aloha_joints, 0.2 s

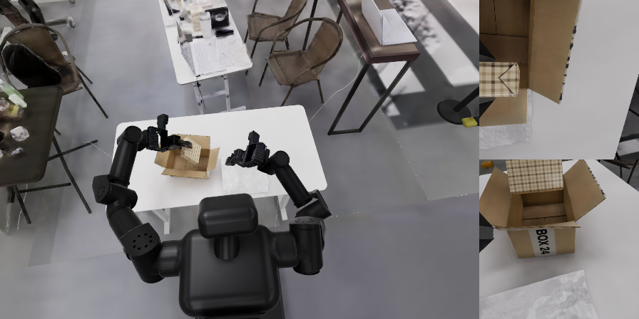R joints -29 -22 29 -95 -136 40 -67, 462 -1 201, 21 66 -72, -22 -68 -70, 0. L joints -65 39 -49 -58 109 75 18, 560 199 213, 23 -56 -79, -11 -82 55, 30. Camera -102 -39 1286, 47 -1 -88, -7 -100 -2
[-1.136, 0.680, -0.858, -1.011, 1.910, 1.309, 0.306, 0.28, -0.511, -0.391, 0.500, -1.653, -2.366, 0.698, -1.166, 0.00]

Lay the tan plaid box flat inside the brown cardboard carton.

[-1.110, 0.664, -0.890, -1.004, 1.800, 1.269, 0.187, 0.22, -0.511, -0.391, 0.500, -1.653, -2.366, 0.698, -1.166, 0.00]
